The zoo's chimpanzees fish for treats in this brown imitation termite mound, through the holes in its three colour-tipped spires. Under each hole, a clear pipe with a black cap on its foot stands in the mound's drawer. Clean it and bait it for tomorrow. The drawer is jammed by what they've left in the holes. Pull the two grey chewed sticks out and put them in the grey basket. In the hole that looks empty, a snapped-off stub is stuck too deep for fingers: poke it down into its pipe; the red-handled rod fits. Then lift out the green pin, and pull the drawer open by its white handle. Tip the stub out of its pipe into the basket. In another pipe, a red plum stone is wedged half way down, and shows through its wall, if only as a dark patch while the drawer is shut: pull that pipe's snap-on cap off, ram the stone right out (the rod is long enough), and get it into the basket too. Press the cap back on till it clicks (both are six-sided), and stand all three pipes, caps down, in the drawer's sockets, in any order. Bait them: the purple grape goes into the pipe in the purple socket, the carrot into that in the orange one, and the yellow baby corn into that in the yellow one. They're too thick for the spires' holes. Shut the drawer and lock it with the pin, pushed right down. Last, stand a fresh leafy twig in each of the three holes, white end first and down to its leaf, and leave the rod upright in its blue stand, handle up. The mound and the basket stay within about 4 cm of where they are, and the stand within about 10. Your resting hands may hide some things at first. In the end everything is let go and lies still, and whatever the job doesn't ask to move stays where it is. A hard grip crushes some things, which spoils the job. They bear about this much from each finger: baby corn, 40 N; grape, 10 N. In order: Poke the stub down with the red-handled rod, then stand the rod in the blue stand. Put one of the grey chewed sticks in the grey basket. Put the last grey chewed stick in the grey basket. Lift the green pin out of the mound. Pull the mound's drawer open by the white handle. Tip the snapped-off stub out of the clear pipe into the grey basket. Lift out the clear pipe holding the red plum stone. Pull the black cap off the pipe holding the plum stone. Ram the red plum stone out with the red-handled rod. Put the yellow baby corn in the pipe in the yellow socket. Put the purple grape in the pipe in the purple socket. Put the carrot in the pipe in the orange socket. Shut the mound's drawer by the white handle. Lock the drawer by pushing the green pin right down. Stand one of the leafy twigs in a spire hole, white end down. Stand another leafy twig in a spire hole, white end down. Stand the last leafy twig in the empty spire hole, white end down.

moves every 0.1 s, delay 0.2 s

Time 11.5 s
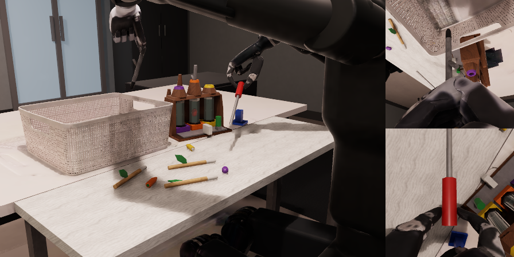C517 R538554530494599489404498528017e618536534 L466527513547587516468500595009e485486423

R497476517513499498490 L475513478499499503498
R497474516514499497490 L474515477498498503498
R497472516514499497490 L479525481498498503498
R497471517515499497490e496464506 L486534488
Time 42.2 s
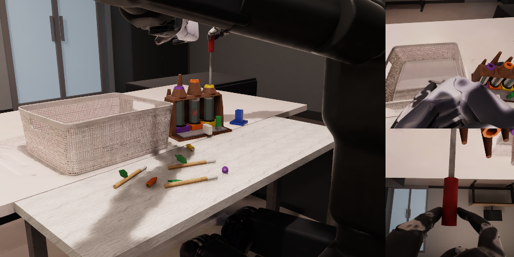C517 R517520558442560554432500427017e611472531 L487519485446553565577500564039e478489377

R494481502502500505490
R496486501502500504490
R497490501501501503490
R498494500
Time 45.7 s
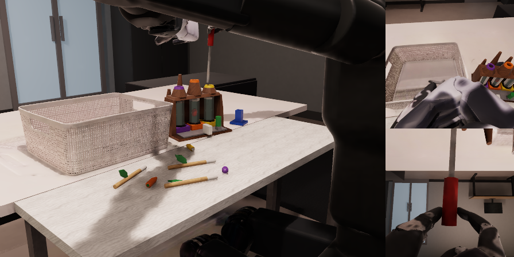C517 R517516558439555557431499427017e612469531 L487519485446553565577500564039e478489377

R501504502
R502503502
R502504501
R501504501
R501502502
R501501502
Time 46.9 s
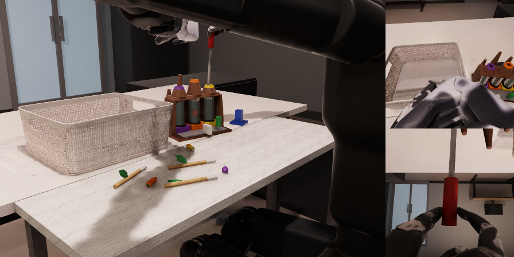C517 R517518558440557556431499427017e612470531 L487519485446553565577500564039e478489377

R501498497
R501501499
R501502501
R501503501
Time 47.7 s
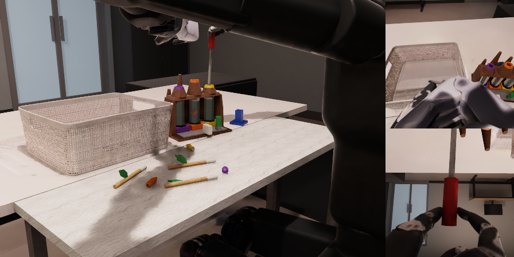C517 R517518557440556557431499427017e612470531 L487519485446553565577500564039e478489377

hold
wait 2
R500503499
R500508499
R500511499
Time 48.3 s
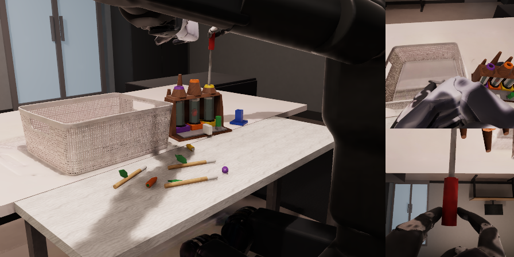C517 R517519557440556557431499428017e612470531 L487519485446553565577500564039e478489377

R500513500
R500513500
R500515499
R500513499
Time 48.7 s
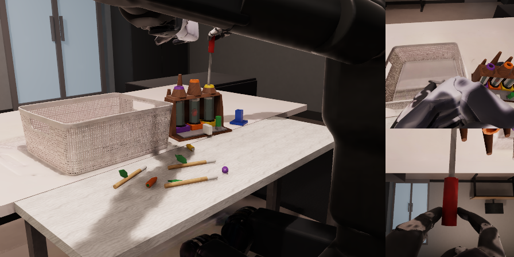C517 R517521558439555557431499428017e612471532 L487519485446553565577500564039e478489377

R500513499
R500511499
R499509499
R499509499
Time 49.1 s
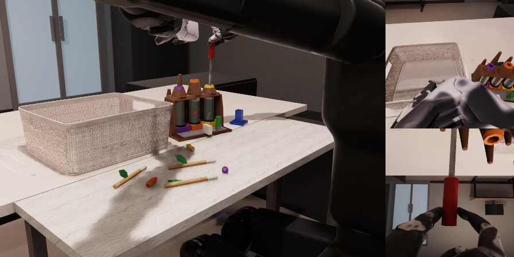C517 R517526558440556557431499428017e611474532 L487519485446553565577500564039e478489377

R500508499
R500506499
R499503499
hold
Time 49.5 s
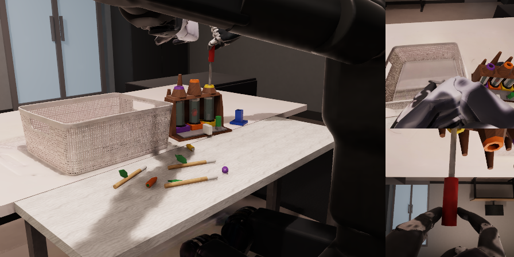C517 R517528558440556557431499428017e611475533 L487519485446553565577500564039e478489377

hold
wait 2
R501488501
R503475503500501501490
R503468503
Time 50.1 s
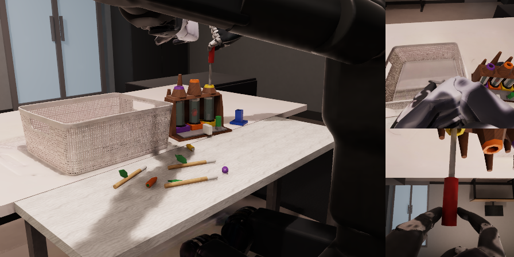C517 R517529557440556557431500428017e611475533 L487519485446553565577500564039e478489377

R502465503
R501464502
R501463501
R512479508500500501490
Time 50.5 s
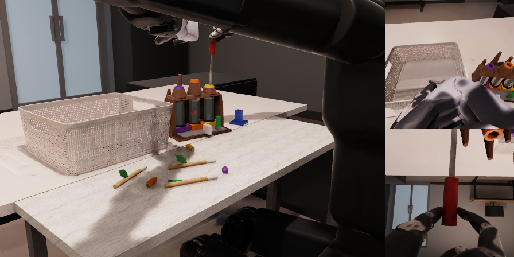C517 R518521557441557557431500428017e613471532 L487519485446553565577500564039e478489377

R524496515500501500490
R526506517
R527510519499503498490
R528513519
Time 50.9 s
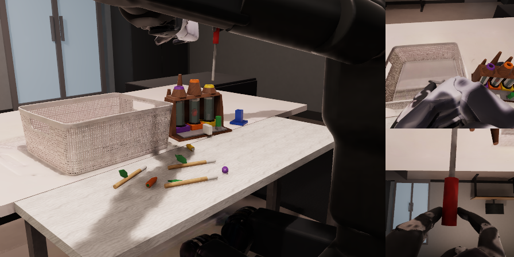C517 R522514561441556558430500428017e616468531 L487519485446553565577500564039e478489377

R531515522499503499490
R524511517499503499490
R523511517
R525512518499502500490
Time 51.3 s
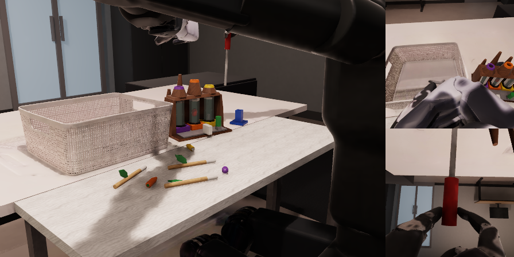C517 R532520567444558559429502430017e622470533 L487519485446553565577500564040e478489377

R529515523500504499490
R522511517500503499490
R512515508
R505519502
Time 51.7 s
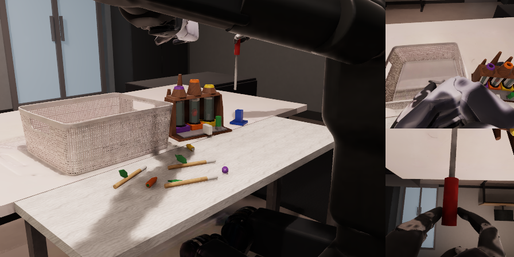C517 R540525573446559560427503432017e626473534 L487519485446553565577500564040e478489377

R504522499
R503519499498499499490
R501515499
R500511499
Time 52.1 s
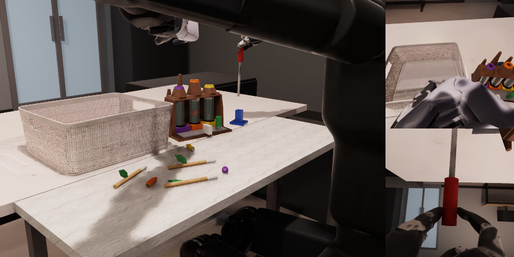C517 R543531575447559561426503432017e627476535 L487519485446553565577500564040e478489377

R499509498
R499508498e502508503
R499506498
R500507499
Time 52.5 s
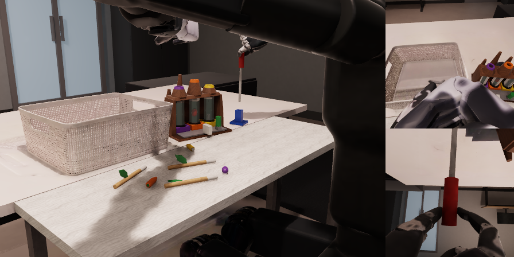C517 R543535575447559560427503432017e627478536 L487519485446553565577500564040e478489377

R501508500
R500506500
R500503500
hold
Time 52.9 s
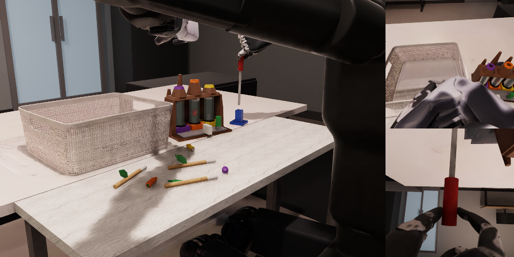C517 R543538575447560560427503432017e627480537 L487519485446553565577500564040e478489377

R499499499
R499498499
R499498499
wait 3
R500497501499508501490
R500494503499516502490
R501494499498518502490
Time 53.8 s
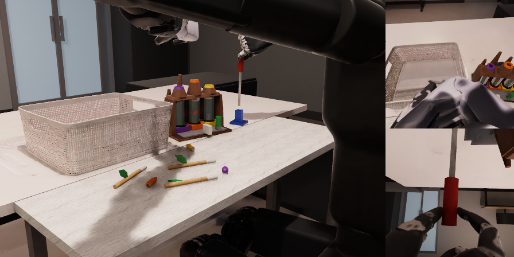C517 R543539575448560561425503434017e627480537 L487519485446553565577500564040e478489377

R500493498498517502490
R499496496498517501490
R497498495498517500490
R496498494498516500490e497503501
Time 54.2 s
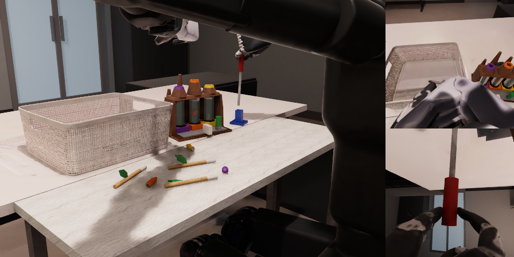C517 R544538576462560570412501452017e628479536 L487519485446553565577500564040e478489377

R495498493498515501490e496506502
R498500495498516501490
R502506496497517499490
R500506496498515499490
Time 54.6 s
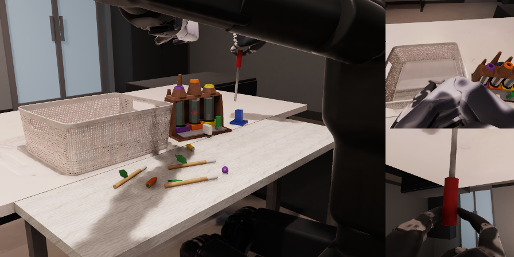C517 R543535576482560578402498478017e627478536 L487519485446553565577500564040e478489377

R498505496498514499490e489513504
R497506496499508499490e497518506
R498511496
R505518499
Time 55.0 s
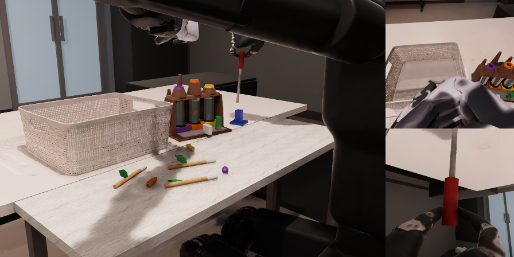C517 R543535576499562579400498500017e623480537 L487519485446553565577500564040e478489377

R503513500
R501507500e504512503
R500504500e504510503
R503506500
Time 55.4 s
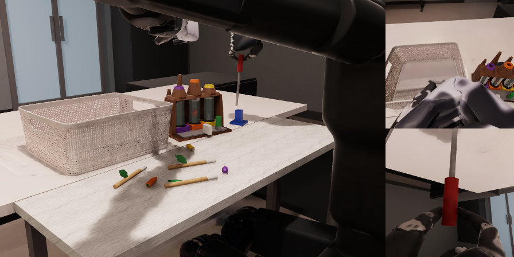C517 R543538575500562578400499501017e622484538 L487519485446553565577500564040e478489377

R505505501
R504503501
R503502501
R502502501
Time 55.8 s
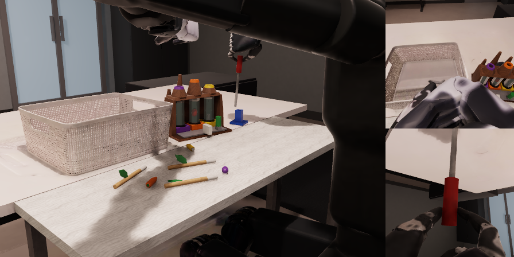C517 R542539575499562578400498500017e623486538 L487519485446553565577500564040e478489377

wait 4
R500497497502500497490
R499495493505499493490
R498499494504499495490
R494500494e500513503
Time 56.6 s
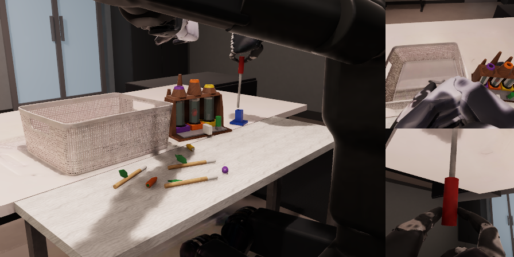C517 R545540575504561579400503502017e623486538 L487519485446553565577500564040e478489377

R496502497e504518505
R500509498
R504513501
R502507501
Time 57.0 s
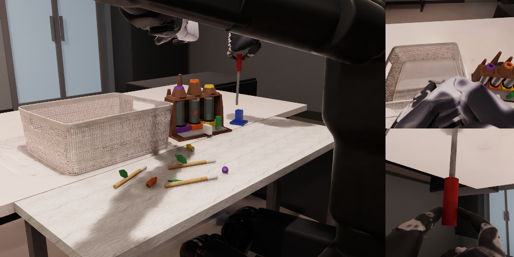C517 R542538573502558581400503500017e622488539 L487519485446553565577500564040e478489377

R500502500e502508502
Re502507502
hold
R501502500
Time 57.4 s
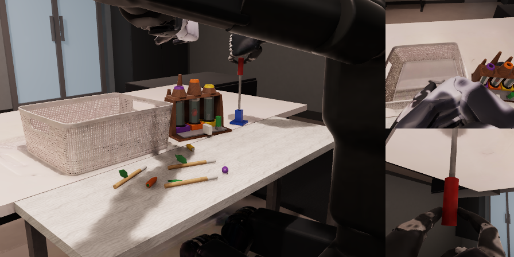C517 R543541574503559581400505500017e623491539 L487519485446553565577500564040e478489377

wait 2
R499501501
R499502501
R499505500
R498507500e503517503
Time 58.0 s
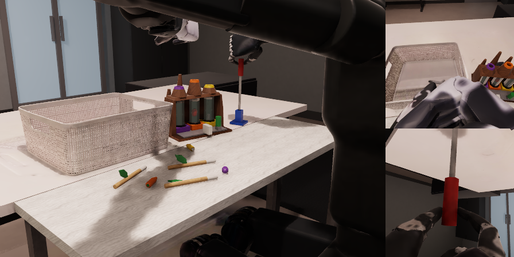C517 R543542574504559581400505501017e623492540 L487519485446553565577500564040e478489377

R499508500e504521503
R502513500
R503512500
R502508499
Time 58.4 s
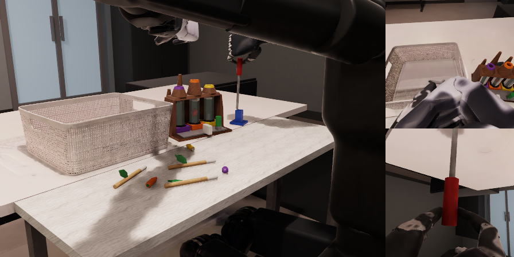C517 R542542574502558581400503500017e624496540 L487519485446553565577500564040e478489377

R502508499
R502508499
R501508498
R501508498
R501507498
R501507498
R501507498
R501506498
R501506498
R501506498
R501506498
R501506498
R501506499
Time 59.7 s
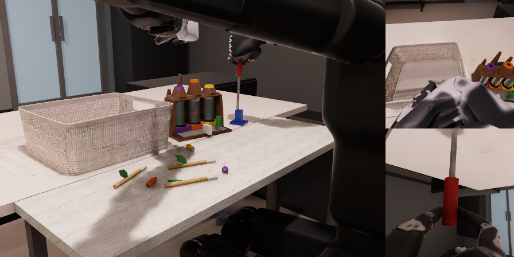C517 R542542575503558581400503501017e624497540 L487519485446553565577500564040e478489377

R501506499
R501506498
R502499498
R503491498
R502488497
R501484498e505500500
R499483498e505504501
R497485497501501504490
R499495498
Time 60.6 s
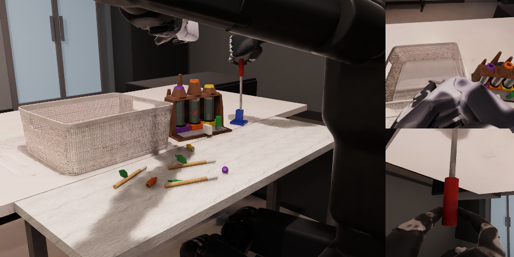C517 R543541573504560580400507501017e625497540 L487519485446553565577500564040e478489377

R498497499501500502490
R498495501
R497494501e502508501
R496496501502499502490e501511501
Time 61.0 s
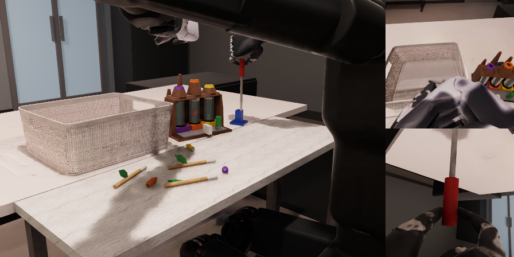C517 R544542572505560580400507501017e626498541 L487519485446553565577500564040e478489377

R497498500
R498496500
R498494500
R498494500
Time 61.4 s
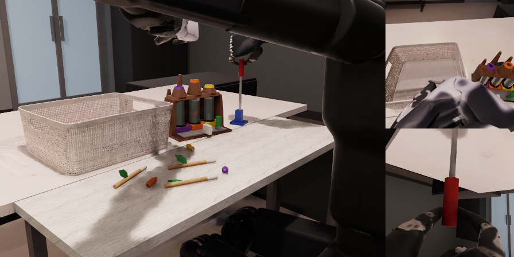C517 R543542572504559580400505501017e626501541 L488519485446553565577500564040e478489377

R498494500
R497493500
R498494500
R498496500
R499496500
R499497501
R499497501
hold
R500500501
R500502501
R500504502
R499506501
R499505500
R499504500e500508500
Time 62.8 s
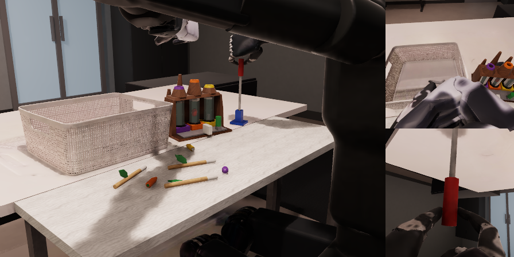C517 R543542572503559581400505500017e626501541 L488519485446553565577500564040e478489377

R500504500e500508500
R501505499
R501504500
R501503500
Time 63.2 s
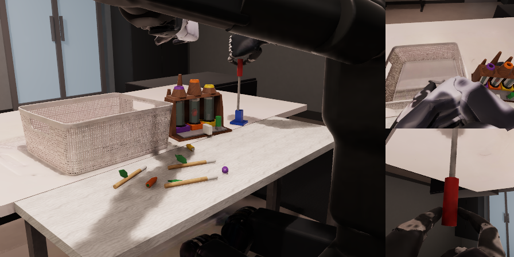C517 R542542572502559581400504500017e626503541 L488519485446553565577500564040e478489377

R500502500
R500502500
R500502500
R500502500
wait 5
R502500501
R504499503
R505499504
R505499504
R506500504
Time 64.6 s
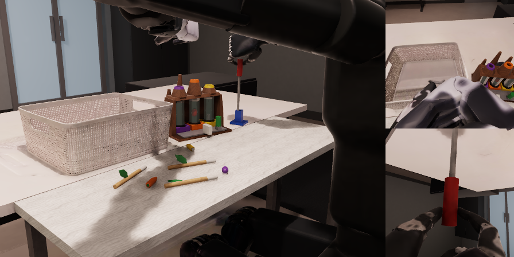C517 R542542573502559581400504500017e626503541 L488519485446553565577500564040e478489377

R506500504
R506500504e504505500
R505500503e503505500
R504500503
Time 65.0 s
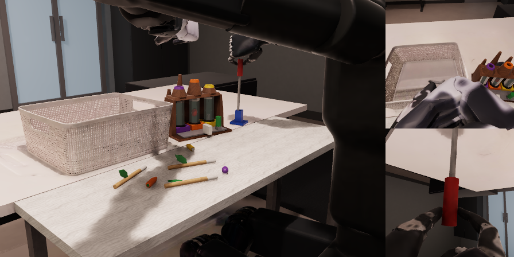C517 R543542573501559581400504499017e627504541 L487519485446553565577500564040e478489377

R504500502
R503500502
R503500502
R502500501
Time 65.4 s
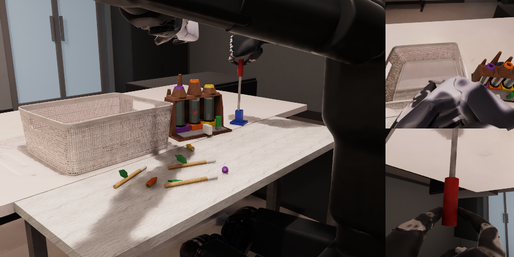C517 R543542573501559581400504499017e628505541 L487519485446553565577500564040e478489377

R502500501
hold
R499498500
hold
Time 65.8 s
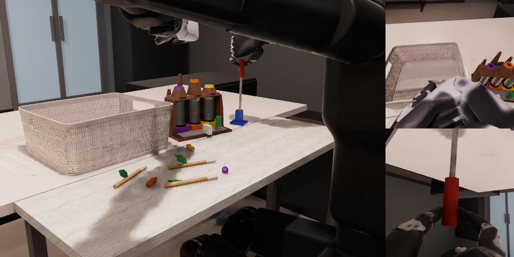C517 R544542574503559581400505500017e628505541 L487519485446553565577500564040e478489377

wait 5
R498501500
R497503499
R497506498
R498507498
R498506498
R498505498
R498504498
R499503499
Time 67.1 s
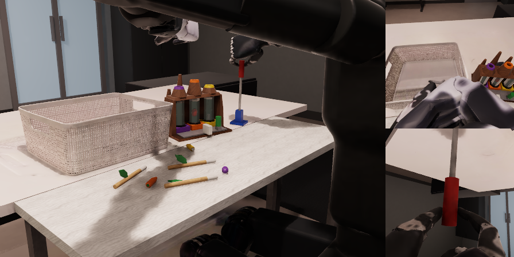C517 R544543574503558581400504500017e628505541 L487519485446553565577500564040e478489377

R499502499
R499501499
hold
hold
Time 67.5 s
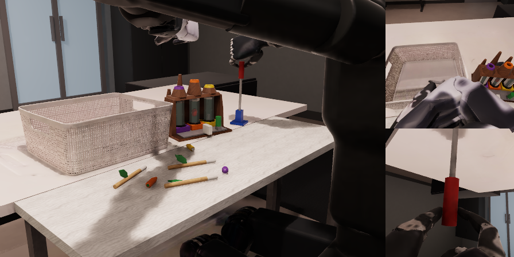C517 R544544574503559581400505500017e627506541 L487519485446553565577500564041e478489377

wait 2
R500504500
R500507500501500500490
R500510499
R500511498501500499490
R500506499
R500506499
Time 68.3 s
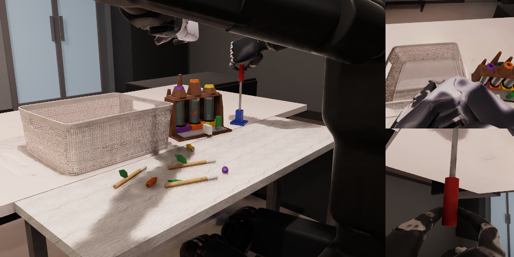C517 R544547574503558581400505501017e627507541 L487519485446553565577500564041e478489377

R501506500e501512499
R501507500e501514499
R501509499500501499490
R501509499
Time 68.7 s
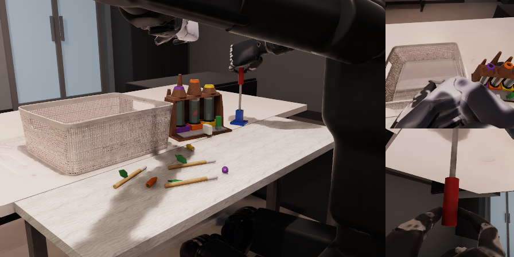C517 R544549573503558582400505500017e627510541 L487519485446553565577500564041e478489377

R500506499
R501504500501500500529
R501501501501500500529
R500500501500500500515
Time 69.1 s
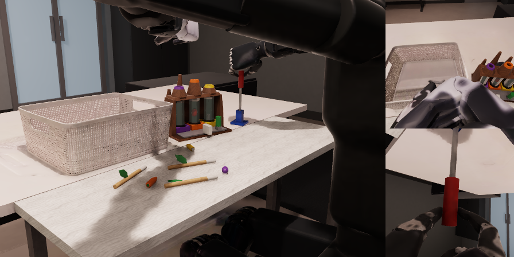C517 R544552573504557582400506501018e626512541 L487519485446553565577500564041e478489377

hold
hold
hold
hold
